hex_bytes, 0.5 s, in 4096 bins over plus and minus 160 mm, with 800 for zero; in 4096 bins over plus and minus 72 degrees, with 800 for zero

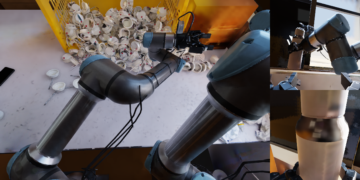R 692 397 582, 80 38 47, 51 0 -86, 77. L 371 436 515, 98 -13 -17, -19 -10 -98, 88. Camera 759, 2 87 50, 100 -3 0

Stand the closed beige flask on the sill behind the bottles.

8D880DD7E7FB7C27EE923800800800800800800000
